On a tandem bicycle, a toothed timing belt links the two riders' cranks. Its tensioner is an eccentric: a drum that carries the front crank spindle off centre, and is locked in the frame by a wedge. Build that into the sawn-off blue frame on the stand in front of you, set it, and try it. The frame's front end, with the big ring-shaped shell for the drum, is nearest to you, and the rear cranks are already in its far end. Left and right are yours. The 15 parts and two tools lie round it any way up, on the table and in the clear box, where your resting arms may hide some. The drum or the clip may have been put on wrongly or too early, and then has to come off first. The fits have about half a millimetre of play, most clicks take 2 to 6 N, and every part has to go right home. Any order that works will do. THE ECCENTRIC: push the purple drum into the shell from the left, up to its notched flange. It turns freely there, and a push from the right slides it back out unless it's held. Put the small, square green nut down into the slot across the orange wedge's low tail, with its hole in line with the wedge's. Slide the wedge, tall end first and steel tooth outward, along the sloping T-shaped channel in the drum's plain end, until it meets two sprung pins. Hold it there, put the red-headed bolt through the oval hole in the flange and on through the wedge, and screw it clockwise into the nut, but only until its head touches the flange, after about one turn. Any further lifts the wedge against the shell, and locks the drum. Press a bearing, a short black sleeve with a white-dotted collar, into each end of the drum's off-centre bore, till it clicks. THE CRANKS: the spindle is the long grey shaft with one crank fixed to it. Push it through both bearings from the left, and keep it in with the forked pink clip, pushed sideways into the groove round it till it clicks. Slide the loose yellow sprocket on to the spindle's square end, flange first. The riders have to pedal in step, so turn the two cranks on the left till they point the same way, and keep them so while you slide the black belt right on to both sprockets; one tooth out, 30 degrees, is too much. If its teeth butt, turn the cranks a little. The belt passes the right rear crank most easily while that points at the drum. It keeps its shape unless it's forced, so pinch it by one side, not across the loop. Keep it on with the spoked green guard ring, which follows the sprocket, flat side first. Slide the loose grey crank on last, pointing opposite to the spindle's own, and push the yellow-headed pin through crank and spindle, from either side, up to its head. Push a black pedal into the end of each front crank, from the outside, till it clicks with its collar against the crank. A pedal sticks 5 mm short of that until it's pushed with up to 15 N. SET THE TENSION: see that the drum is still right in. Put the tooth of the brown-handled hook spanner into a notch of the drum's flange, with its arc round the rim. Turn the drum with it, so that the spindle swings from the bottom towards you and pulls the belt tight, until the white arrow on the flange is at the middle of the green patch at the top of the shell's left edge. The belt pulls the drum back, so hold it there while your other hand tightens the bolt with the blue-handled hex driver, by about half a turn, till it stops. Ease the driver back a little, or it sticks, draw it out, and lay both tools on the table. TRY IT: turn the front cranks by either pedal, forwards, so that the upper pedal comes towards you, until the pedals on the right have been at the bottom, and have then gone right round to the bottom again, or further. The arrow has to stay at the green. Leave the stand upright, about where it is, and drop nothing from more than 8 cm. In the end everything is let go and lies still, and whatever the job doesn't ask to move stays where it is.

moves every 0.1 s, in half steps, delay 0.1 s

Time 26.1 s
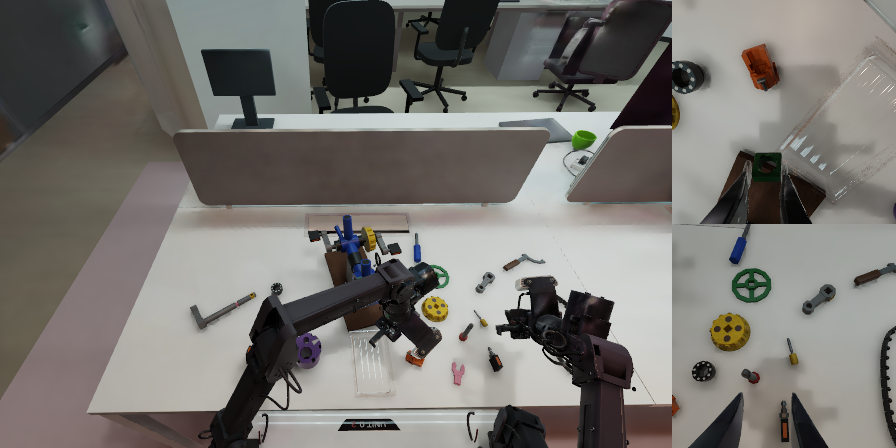C548 R598670336493572569599500510029 L537696333517599500426513434018

R499496508 L546538483480462501490
R499496508 L540542482484470500490
R499496508 L534536485490480499490
R499496506 L529528488494488499490
L525518490495490497490
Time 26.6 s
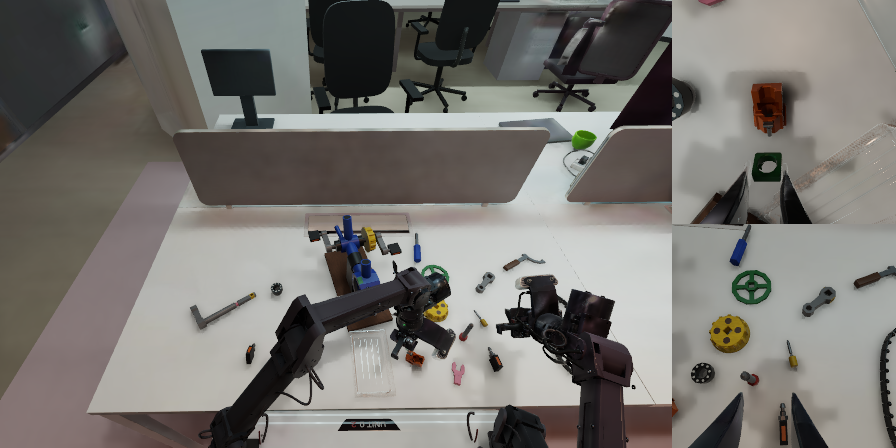C548 R598670337492571570599500511029 L545707329515599492442502419018

L519514491497494496490
L517510493
L513510492
L511510492
L509508493
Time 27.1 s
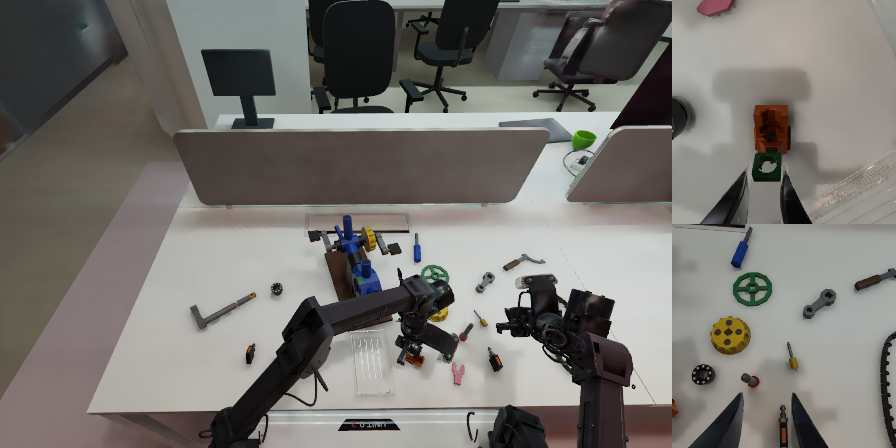C548 R598670337492571570599500511029 L548712328515598491444501417018

L509508495
L509508493
L509502495
L505498495
L504494497
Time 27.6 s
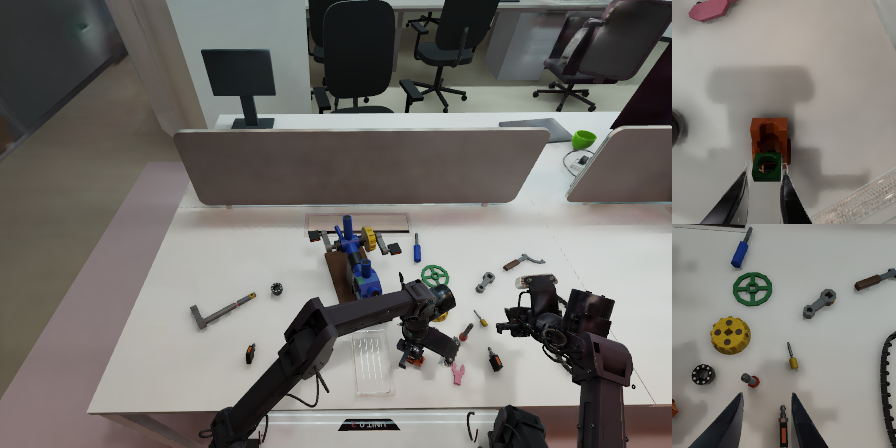C548 R598670337492571570599500511029 L550715327516598491444501417018

L504492497
L504492497
L504492497
L504492497
L504492497
L502492500
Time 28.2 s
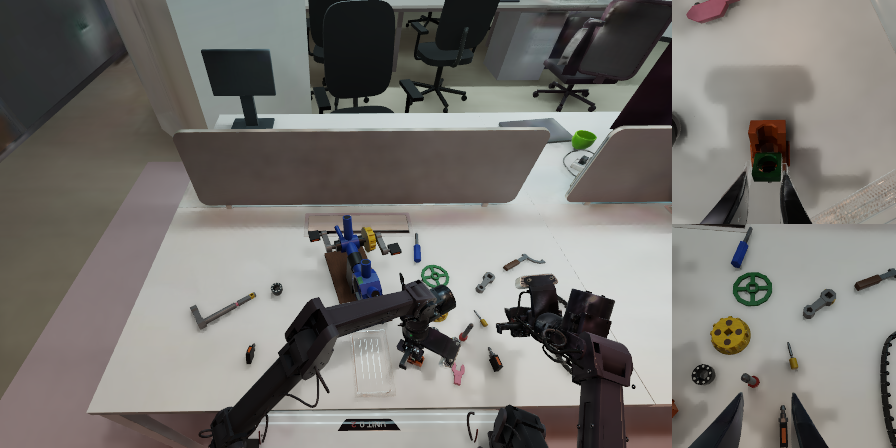C548 R598670337492571570599500511029 L550715327516598491445501417018

L502494500
L500496500
L500496500
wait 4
L502504500500498500490
L504508497500496500490
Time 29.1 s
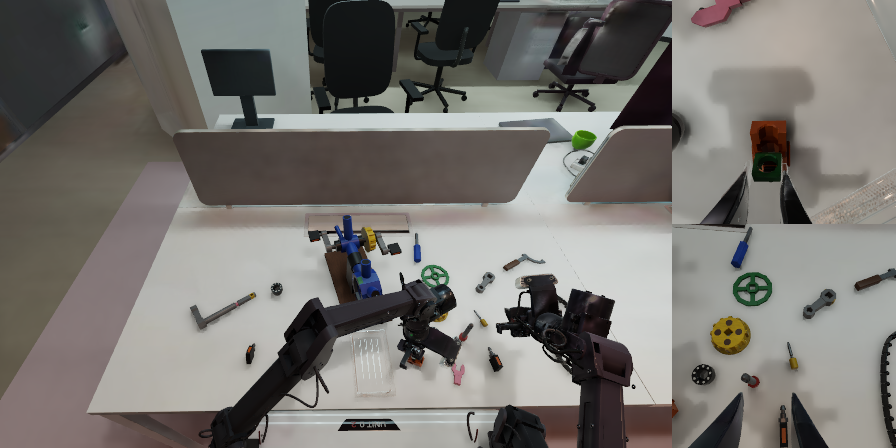C548 R598670337492571570599500511029 L550715327516598491445501417018

L504510497
L504510497
L504510499
L502510500
L504514497
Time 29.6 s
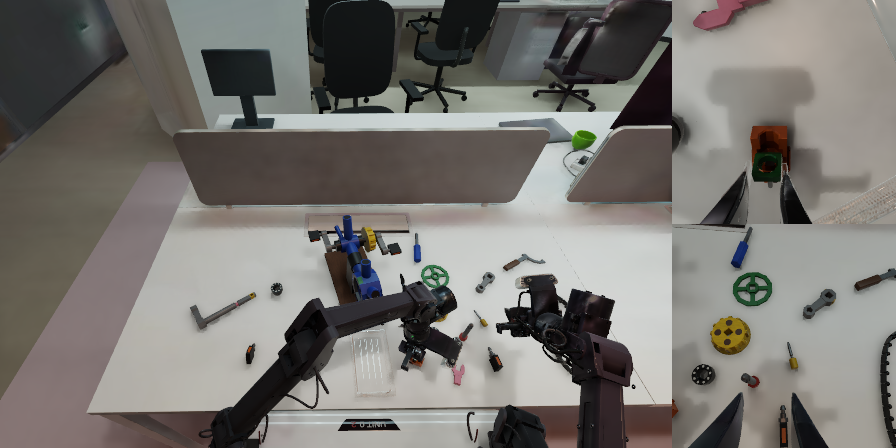C548 R598670337492571570599500511029 L551715327517598491446502416018

L504518497
L504516497
L500516500
L498514500
L498512500
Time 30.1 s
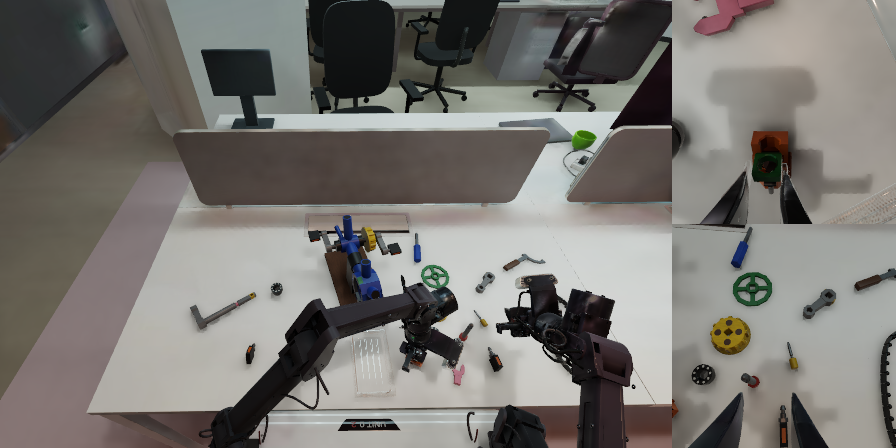C548 R598670337492571570599500511029 L552716326518598491446502416018

L498512500
L498512500
L498510500
L498506500
hold
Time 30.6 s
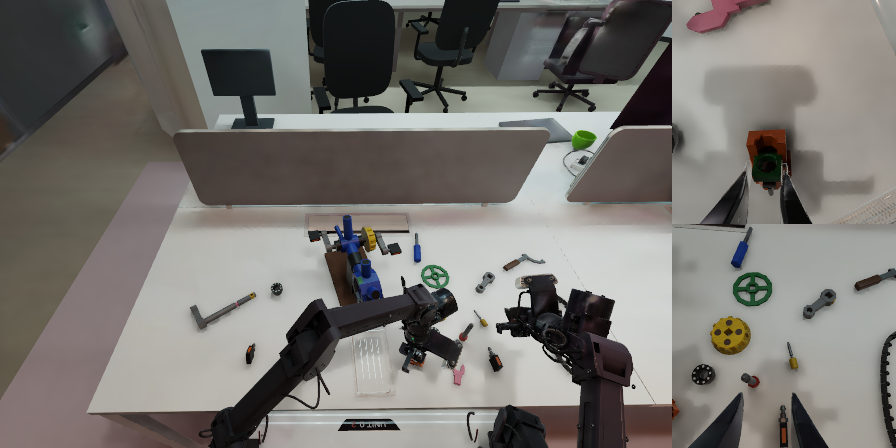C548 R598670337492571570599500511029 L551717326517598491446501416018

L502504500
L504508499
L502506500
hold
hold
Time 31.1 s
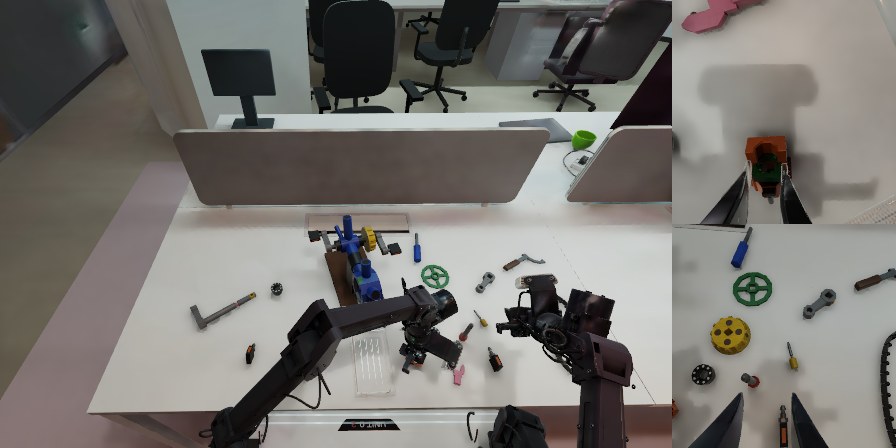C548 R598670337492571570599500511029 L552718326517598491446501416018

hold
L500498500500500500514
L500498500500500500509
L500498500500500500507
hold
hold
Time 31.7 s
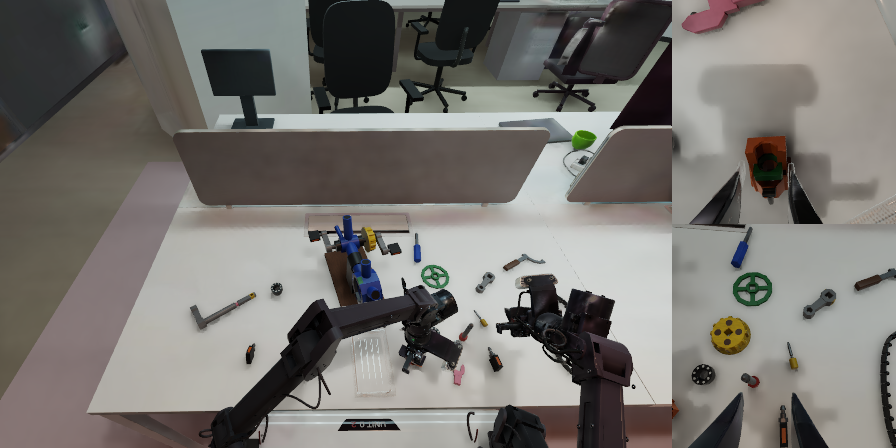C548 R598670337492571570599500511029 L552718326517598491446501416026

hold
L498482500
L494464503
L491450505
L489440506
L491458505
L494480503
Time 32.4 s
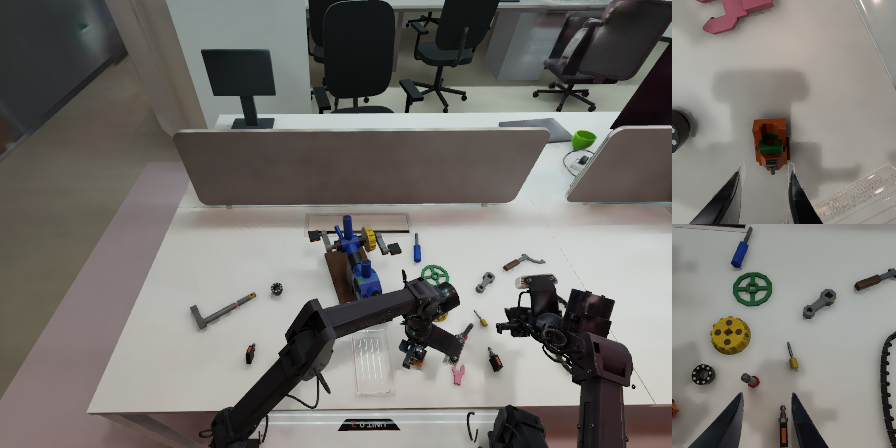C548 R598670337492571570599500511029 L551710327517598491447501415026

L496496501
hold
hold
hold
hold
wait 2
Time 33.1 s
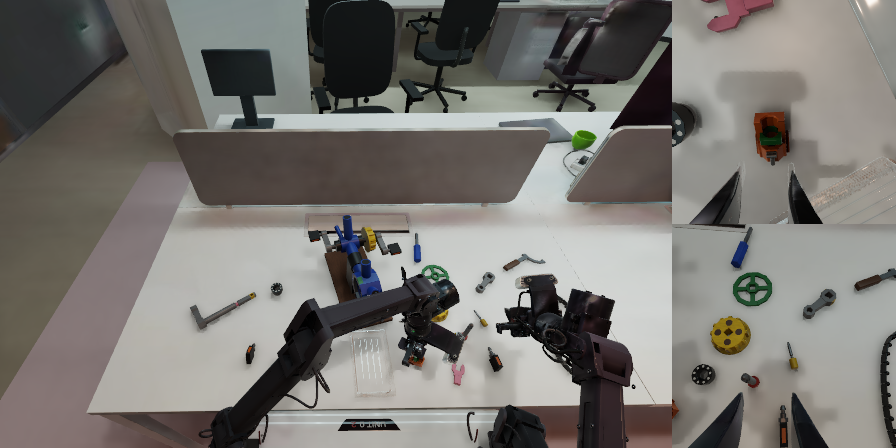C548 R598670337492571570599500511029 L550709327516598491447501415026

hold
L492474499500496502540
L483452496499494504540
L464426491499486508540
L446414490497478510529
L428414492498472512517
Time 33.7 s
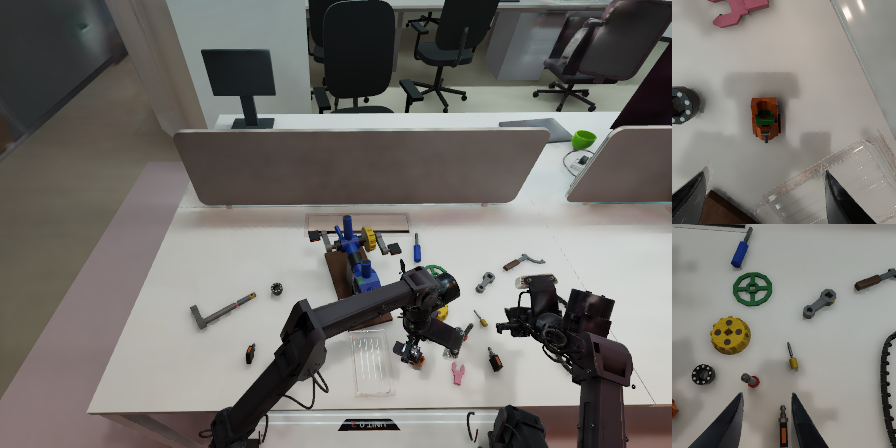C548 R598670337492571570599500511029 L546699326515598491450499413074

L421416498500468512507
L412424505502464512500
L407432512503462510500
L414450517503464508500
L424462519505466503500
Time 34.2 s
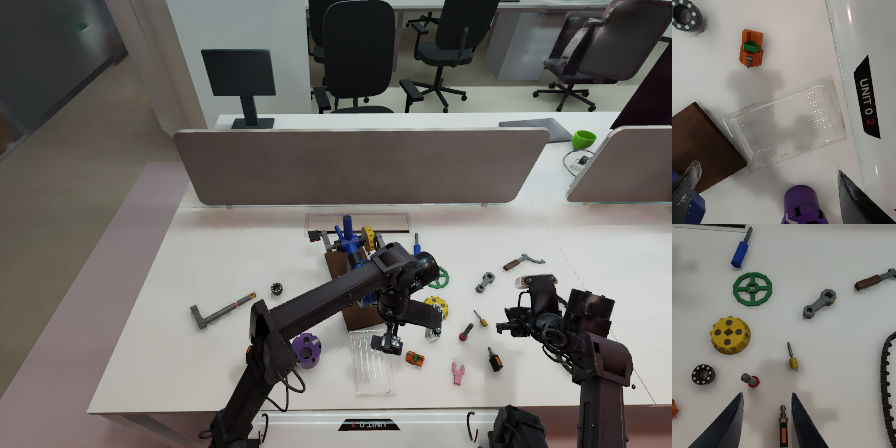C548 R598670337492571570599500511029 L528680326511599495473498404086

L440476517505470503500
L440482517506470501500
L434488520506468499500
L448492520506474499500
L448500520508472499500
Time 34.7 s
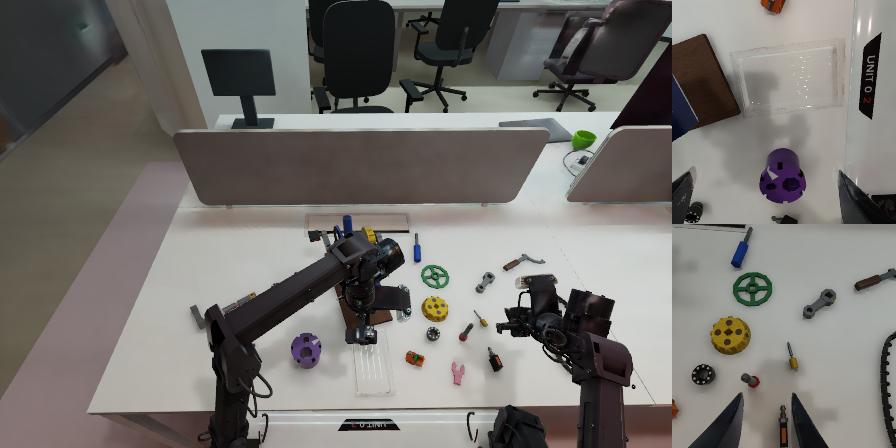C548 R598670337492571570599500511029 L512674330511599501496501400086

L440512515506470501500
L443510514506472501500
L443520512504476501500
L442532504501478504500
L436536503501476506500
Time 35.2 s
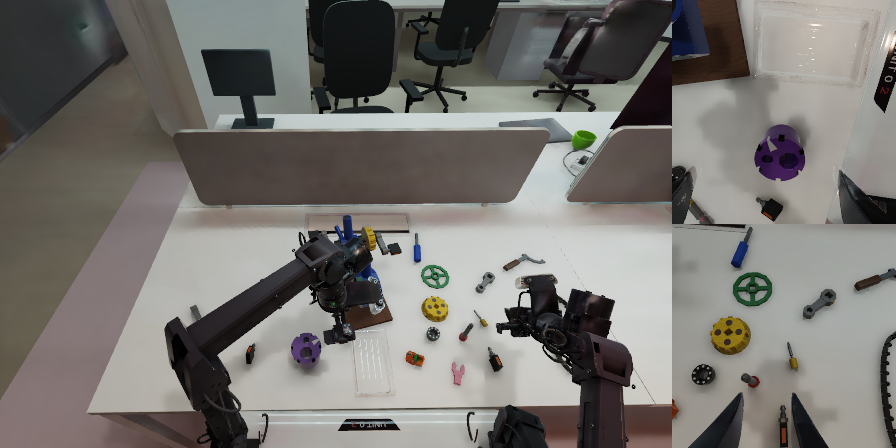C548 R598670337492571570599500511029 L498676332510599506516504401086

L439540501499480506500
L441546497497484508500
L447548496495486509500
L459544496495492509500
L469540496497494507500
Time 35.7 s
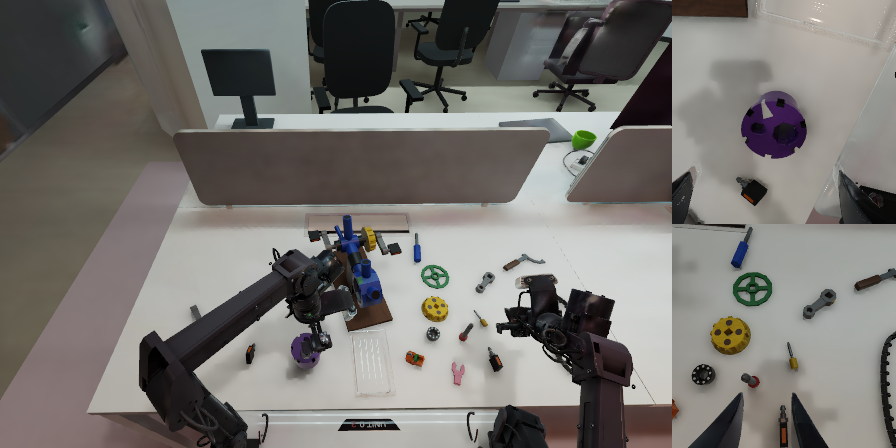C548 R598670337492571570599500511029 L484686330504600503529502404086

L477534497497498507500
L482526499
L488524502
L494522503
L499522504
